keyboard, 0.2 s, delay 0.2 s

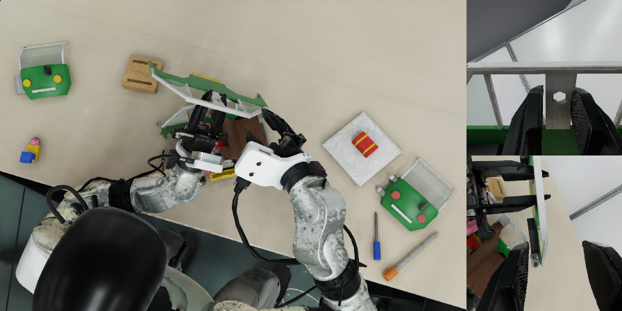R 39 663 259, -46 32 83, 48 -70 53, 43. L -27 673 308, 37 -66 66, 90 44 -7, 20. Camera 928, 0 95 30, 100 0 0

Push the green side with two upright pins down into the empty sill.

R> a14 r15 s2 k3 q1 l3 x5 L> x20
